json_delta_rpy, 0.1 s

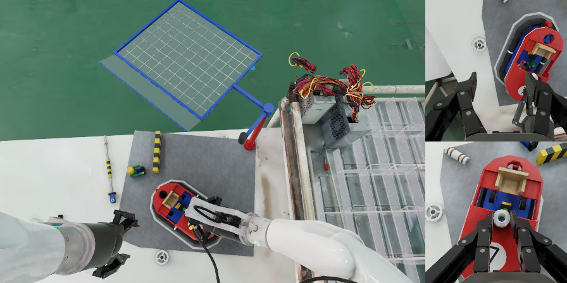R 509 62 137, 20 61 -77, 95 -31 -1, 23. L 432 187 276, 3 -10 -99, 98 -20 5, 63. Camera 447 23 918, 34 -3 -94, 3 -100 4

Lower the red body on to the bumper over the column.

{"right": {"position": {"x": -0.9, "y": 0.0, "z": -2.0}, "grip": 0.00}}
